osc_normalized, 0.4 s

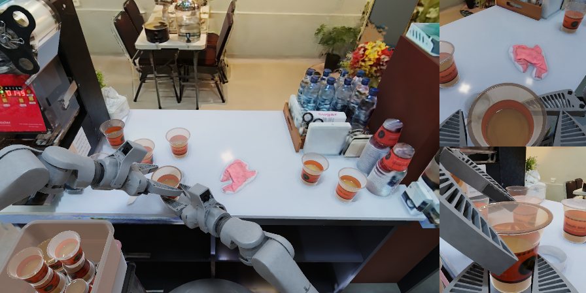R 500 130 74, 67 67 -32, 70 -71 0, 58. L 506 142 129, 48 -55 -68, -75 -66 0, 119. Camera -41 -8 787, 73 -2 -68, -1 -100 2

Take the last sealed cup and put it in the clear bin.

[0.000, 0.000, 0.000, 0.000, 0.000, 0.000, 0.09, 0.009, -0.009, -0.013, -0.002, 0.009, -0.004, -0.88]
